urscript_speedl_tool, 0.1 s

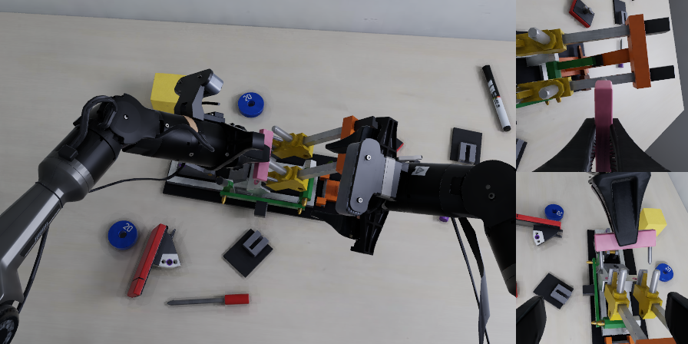R 92 665 282, -68 65 34, 23 -25 94, 83. L -2 710 345, 76 64 14, 65 -71 -26, 10. Camera 951, 0 91 41, 100 0 0

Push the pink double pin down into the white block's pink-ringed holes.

speedl(in_tool([0.001, 0.003, 0.000, 0.00, 0.00, 0.00]), a=5) # right
rq_move(42) # right
speedl(in_tool([0.068, -0.123, -0.001, 0.15, -0.01, -0.25]), a=5) # left
rq_move(255) # left
